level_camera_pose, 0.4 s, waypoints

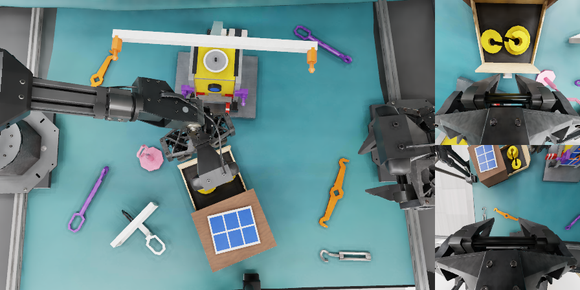R 265 564 69, -40 90 -14, -3 14 99, 63. L -37 739 145, 3 100 -7, -92 0 -38, 39. Camera 778, 0 98 20, 100 0 0
R566641267460590486497514599063 L491685286503600493408500462039

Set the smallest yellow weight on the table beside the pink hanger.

R566641267460591486497514599063 L492670282503600496411501454040
